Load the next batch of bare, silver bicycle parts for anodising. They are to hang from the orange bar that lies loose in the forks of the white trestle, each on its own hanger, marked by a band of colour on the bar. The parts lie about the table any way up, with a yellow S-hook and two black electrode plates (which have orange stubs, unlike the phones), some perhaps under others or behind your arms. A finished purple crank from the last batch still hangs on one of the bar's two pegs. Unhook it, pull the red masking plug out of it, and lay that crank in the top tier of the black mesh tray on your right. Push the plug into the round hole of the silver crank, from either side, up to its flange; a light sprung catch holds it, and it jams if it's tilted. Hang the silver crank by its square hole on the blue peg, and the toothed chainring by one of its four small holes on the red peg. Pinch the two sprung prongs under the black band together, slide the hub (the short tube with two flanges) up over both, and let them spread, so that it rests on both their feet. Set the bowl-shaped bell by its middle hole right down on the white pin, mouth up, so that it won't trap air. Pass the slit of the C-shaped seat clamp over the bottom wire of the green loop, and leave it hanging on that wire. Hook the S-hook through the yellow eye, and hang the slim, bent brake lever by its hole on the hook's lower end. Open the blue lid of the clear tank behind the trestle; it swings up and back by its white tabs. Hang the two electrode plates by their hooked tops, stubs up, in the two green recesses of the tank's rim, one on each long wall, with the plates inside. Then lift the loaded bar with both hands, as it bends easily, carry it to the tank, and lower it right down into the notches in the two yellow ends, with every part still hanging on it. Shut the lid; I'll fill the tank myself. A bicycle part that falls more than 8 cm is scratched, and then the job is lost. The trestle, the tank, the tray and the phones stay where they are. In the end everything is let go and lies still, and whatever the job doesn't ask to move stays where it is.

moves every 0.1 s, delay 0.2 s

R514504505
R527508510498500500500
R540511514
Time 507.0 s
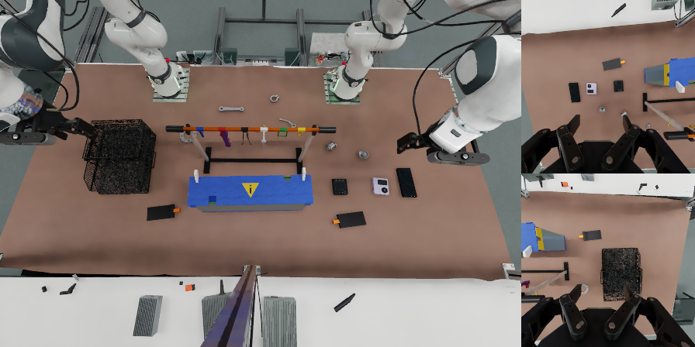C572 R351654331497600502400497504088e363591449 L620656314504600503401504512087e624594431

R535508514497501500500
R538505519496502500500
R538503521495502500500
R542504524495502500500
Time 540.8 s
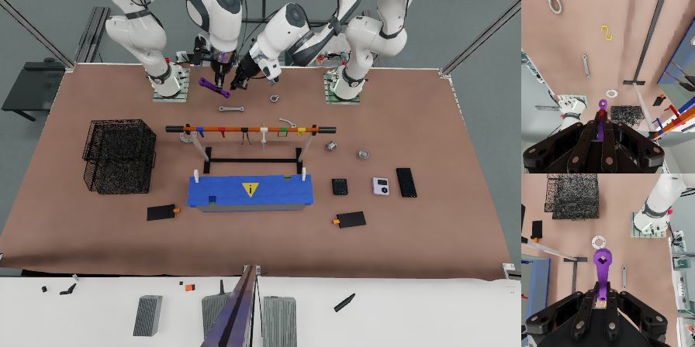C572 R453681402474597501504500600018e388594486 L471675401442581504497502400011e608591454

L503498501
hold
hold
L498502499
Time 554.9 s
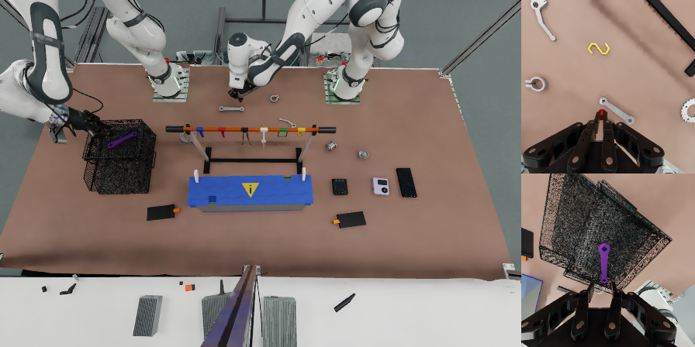C572 R333705369531594517450500587040e358590455 L472738433494600502417496444011e578609435

L499514498499507495490
L499513497499507495490
L499512497499507495490
L499511497499507495490
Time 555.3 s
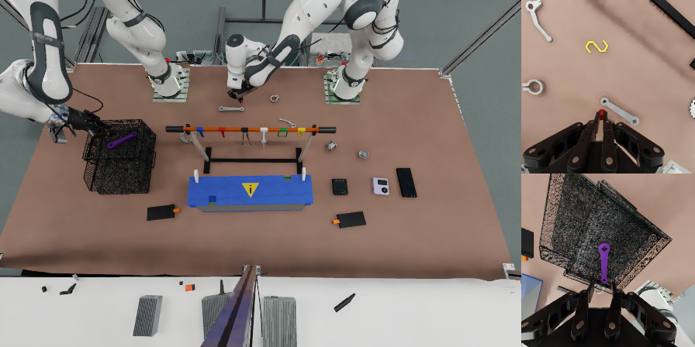C572 R333705369531594517450500587040e358590455 L472742435497600500414497448011e575611435

L499508496500505496490
L499506495500504497490
L500505494500503497490
L501504493500503497490
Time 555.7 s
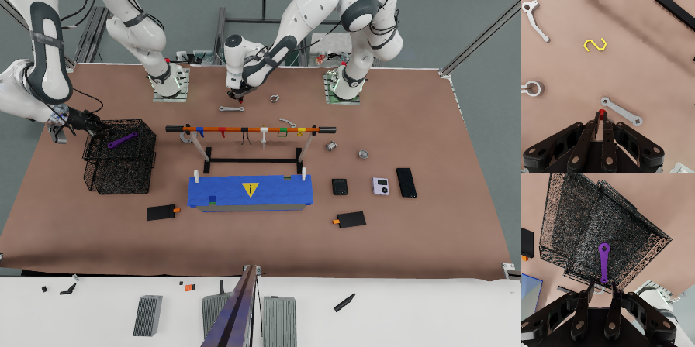C572 R333705369531594517450500587040e358590455 L472743436498600499413498451011e574613435

L500503493500503497490
L500503493500503497490
L499503495501503498490
L499503497
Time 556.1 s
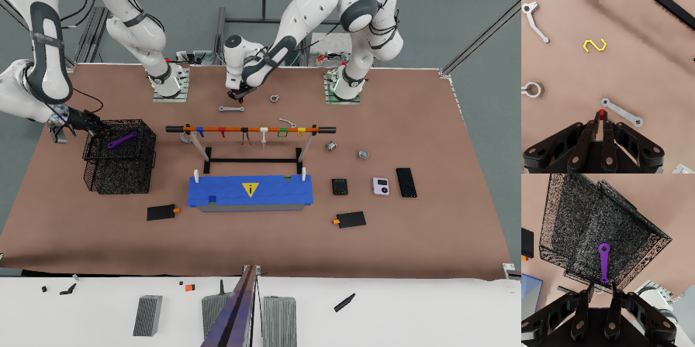C572 R333705369531594517450500587040e358590455 L472744435499600499412499452011e573613435

L500502500
hold
L501499502
L501498502
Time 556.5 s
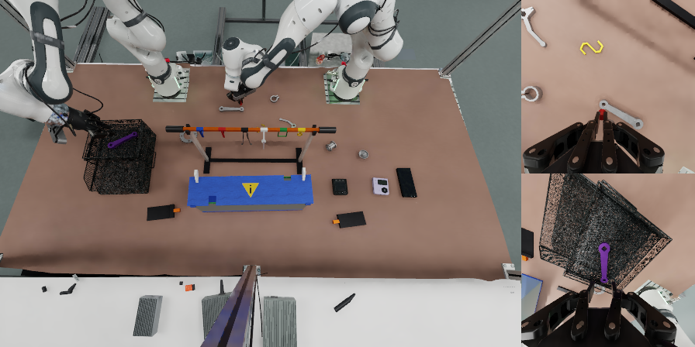C572 R333705369531594517450500587040e358590455 L472745434501600499411500454011e572614434

L501498502
L501498502
L501498502
L501498502
L501498501
L501498501
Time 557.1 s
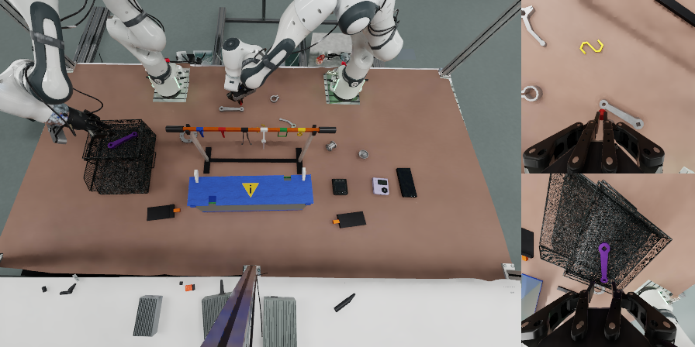C572 R333705369531594517450500587040e358590455 L472745434501600500411500454011e572615434

L501498500
L501502498498500500490
L502505497
L502508495497500500490
L502510494496500500490
L502512494496500500490
L501515495497500500490
L501516495
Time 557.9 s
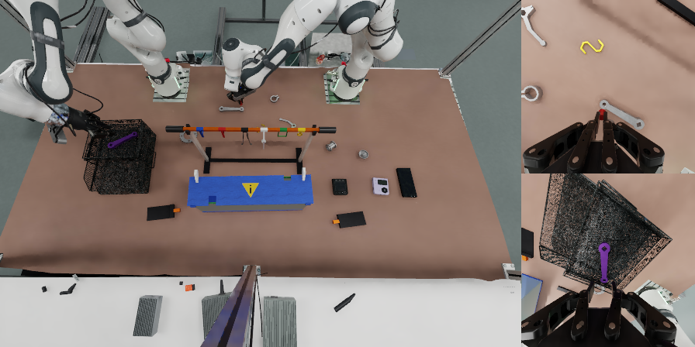C572 R333705369531594517450500587040e358590455 L472745434501600499411501454011e572615434

L500515495
L499513495497500501490
L498510495497500502490
L497508495497500502490
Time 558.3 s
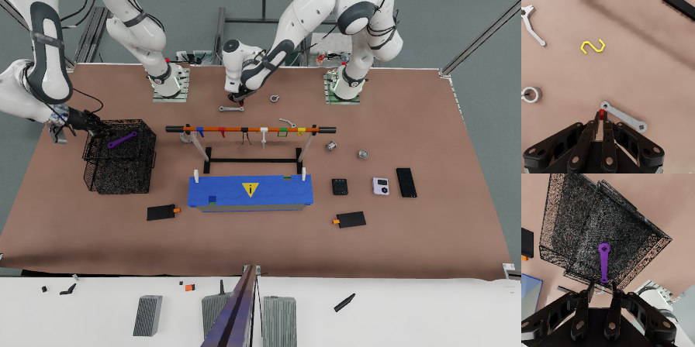C572 R333705369531594517450500587040e358590455 L473747434502600500411502454011e571615434

L496508495497500502490
L497508495497500502490
L497507497498499502490
L499506499
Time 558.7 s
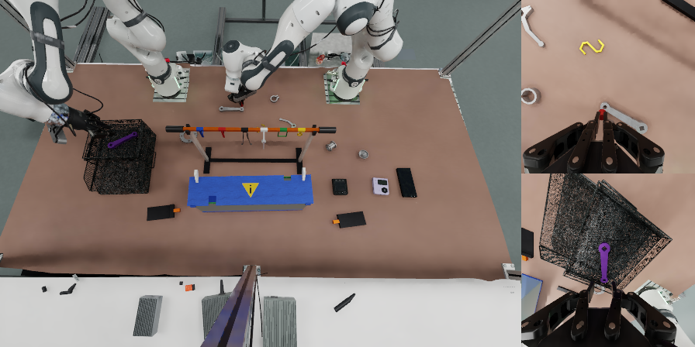C572 R333705369531594517450500587040e358590455 L472748433502600498411501455011e571616434

L500503500
hold
hold
L501498499
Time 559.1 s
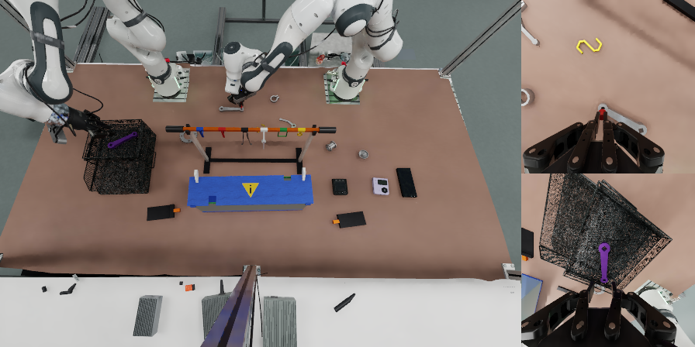C572 R333705369531594517450500587040e358590455 L472750433500600497411499454011e570617434

L501498499
L501498499
L501498500
L501498500
L501498500
L501498500
L501500500
L501503500
L501503500
L501502500
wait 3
L500504500
L500506500
L500506500
L499505500
L499504501
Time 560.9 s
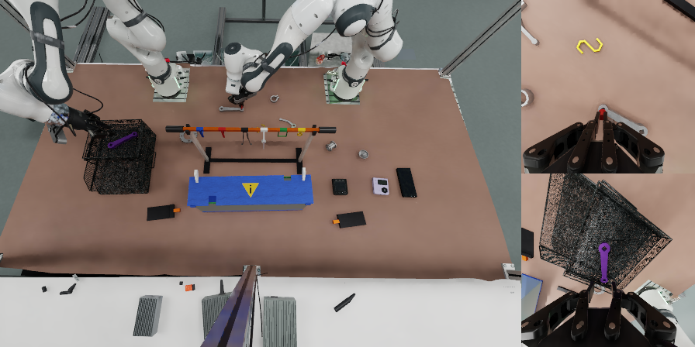C572 R333705369531594517450500587040e358590455 L472751433500600497411499454011e570617434

L498503501
L498503501
L498503501
L498503501
L498503500
L498503500
L498503500
L499502501
L498501500
hold
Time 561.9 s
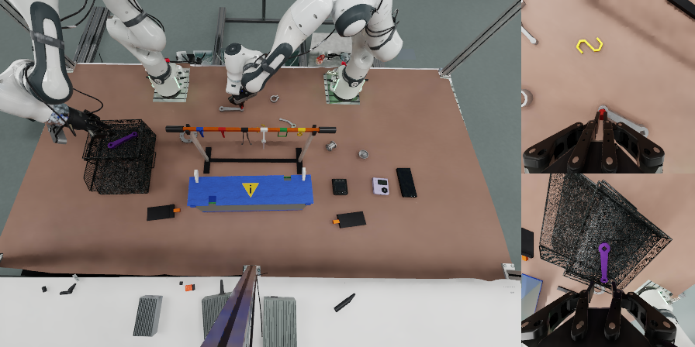C572 R333705369531594517450500587040e358590455 L473752433500600497411499454011e570617434

L498499499
L498499499
hold
hold
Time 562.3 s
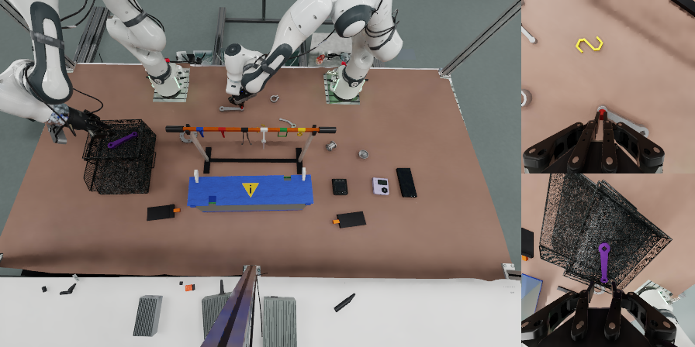C572 R333705369531594517450500587040e358590455 L472752433500600497411499454011e570617434

hold
L500502500
L500504500
L501504500
L500503500
hold
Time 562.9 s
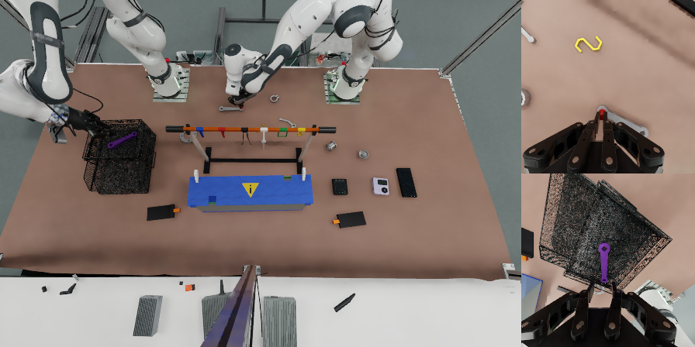C572 R333705369531594517450500587040e358590455 L472753433500600497411499454011e569618434

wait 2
L501502500
L501505500
L501504500
L500504500
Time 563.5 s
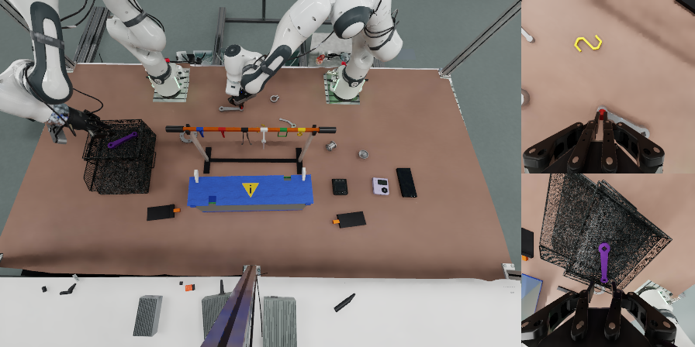C572 R333705369531594517450500587040e358590455 L472753433500600497411499454011e569618434

L500503500
L500503500
L500503500
L500503500
L500503500
L500503500
L500502500
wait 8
L501504500
L501507500
L501507500
L501507500
L501507500
L501507500
L501507501
L501507501
L501507500
L501507500
L501507500
L501507501
L501507501
L501507501
L501507501
L501509501
L501512501
L501512501
L501511501
L501511501
L501511501
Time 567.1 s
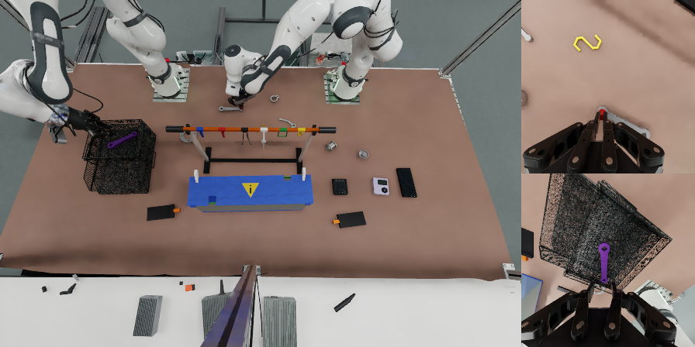C572 R333705369531594517450500587040e358590455 L472754433500600497411499454011e569618434

L501511501
L501511501
L501511501
L501511501
L501511501
L501511501
L501511501
L501511501
L501511501
L501511501500520499490
L501511501500540498490
L502511501501537498490
L503511502503524498490
L503511502503511498490
L503511502503506498490
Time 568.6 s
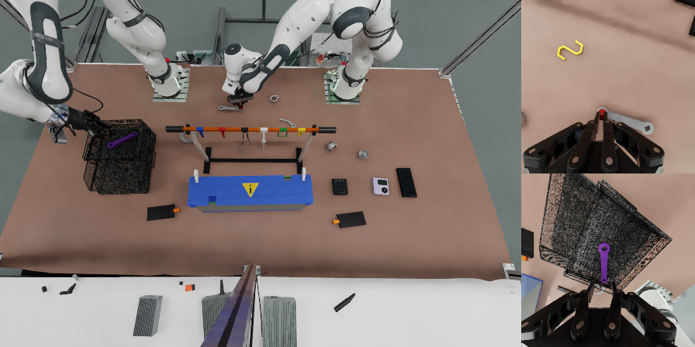C572 R333705369531594517450500587040e358590455 L471754432499600494402498481011e568619434

L503511502503505498490
L503511502503504498490
L503511502504504498490
L503511503504503498490
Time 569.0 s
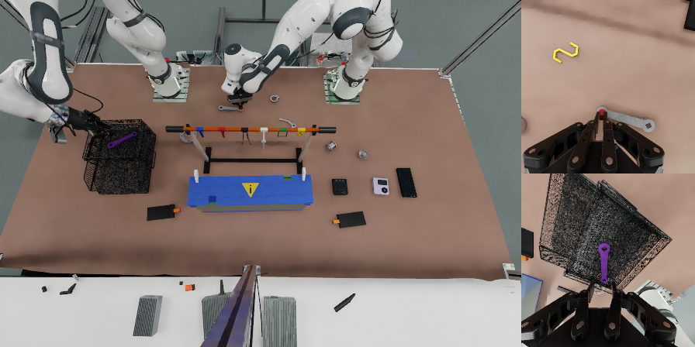C572 R333705369531594517450500587040e358590455 L471754432499600494401498484011e568619433

L503511503504503498490
L503511503504503498490
L503511503504503498490
L503511502504503498490
L504511503504503498490
L504511503504483499490
L504511503504463500490
L504511503504466500490
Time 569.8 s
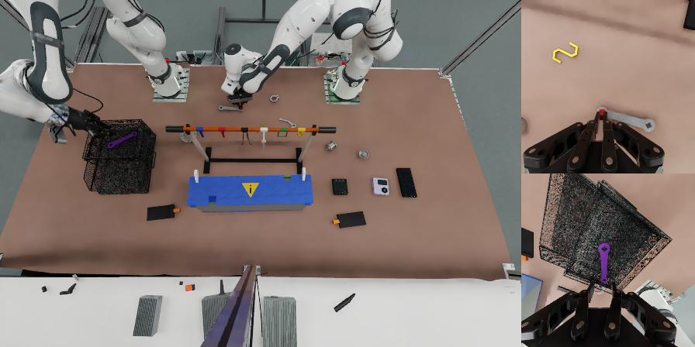C572 R333705369531594517450500587040e358590455 L471754432499600494402498482011e568619434

L504511503503478499490
L505511503503490499490
L505511503503495499490
L506511504503497499490
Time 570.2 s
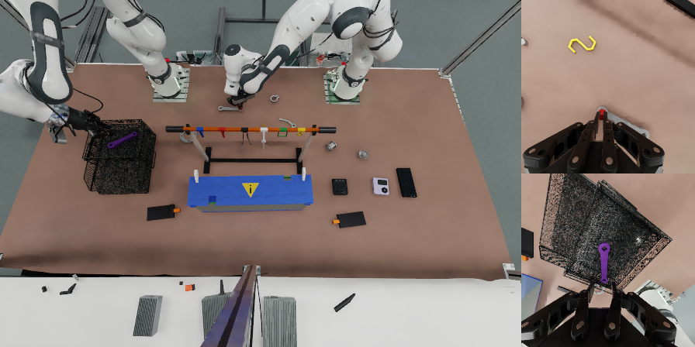C572 R333705369531594517450500587040e358590455 L471754432499600494410497456011e568619434

L506511504503498499490
L506511504503498499490
L506511504503498499490
L506511504503498499490
